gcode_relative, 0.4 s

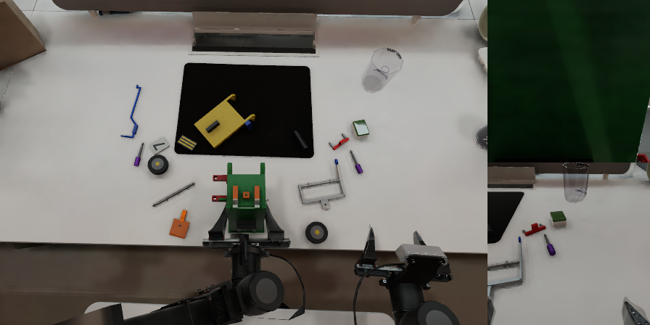R 239 -310 105, 97 -5 -26, -5 -100 3, 88. L 287 -6 108, 98 3 -17, -3 100 -1, 76. Camera 143 -4 756, 35 1 -94, 4 -100 0

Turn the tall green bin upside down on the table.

T2 G91 G1 X-1.9 Y-1.4 Z0.9 A0.0 B0.0 C0.0 S35.5
